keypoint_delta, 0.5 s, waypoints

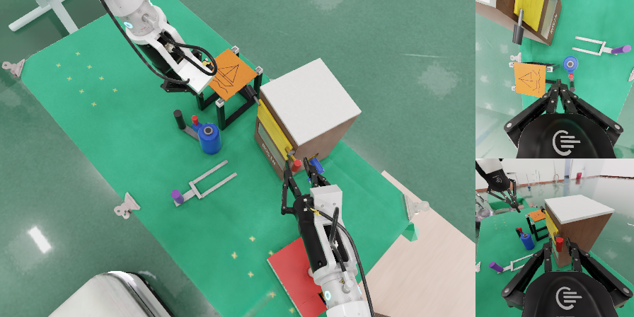R 128 645 221, -15 34 93, 99 0 16, 35. L -95 665 413, 27 96 3, -66 21 -72, 0. Camera 895, 0 94 34, 100 0 0

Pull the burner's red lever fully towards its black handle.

R500500500495500500504500501 L472526505487502493484505496
